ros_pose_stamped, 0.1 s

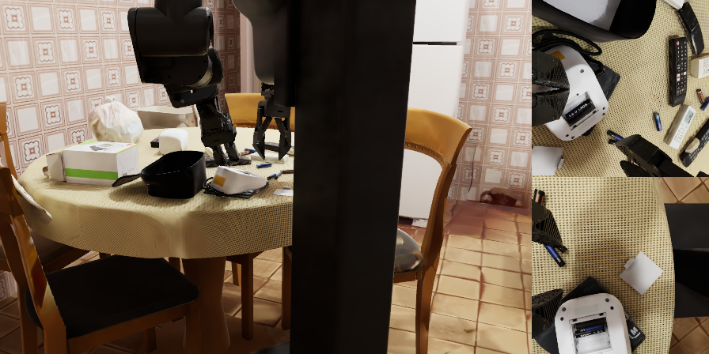R 213 -72 68, -17 15 -97, 2 99 15, 50. L 162 82 82, 48 -43 -77, -42 -88 23, 0. Camera -1059 612 435, 85 -45 -28, -46 -89 0
right_pose: {position: {x: 0.2134, y: -0.0722, z: 0.0681}, orientation: {x: -0.003, y: -0.993, z: -0.076, w: 0.088}}
right_gripper: {position: 0.0501}
left_pose: {position: {x: 0.1624, y: 0.0818, z: 0.0823}, orientation: {x: 0.924, y: -0.170, z: 0.292, w: 0.177}}
left_gripper: {position: 0.0000}

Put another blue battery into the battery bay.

right_pose: {position: {x: 0.2242, y: -0.0869, z: 0.0594}, orientation: {x: 0.119, y: -0.990, z: -0.050, w: 0.060}}
right_gripper: {position: 0.0568}
left_pose: {position: {x: 0.1622, y: 0.0818, z: 0.0821}, orientation: {x: 0.924, y: -0.170, z: 0.292, w: 0.176}}
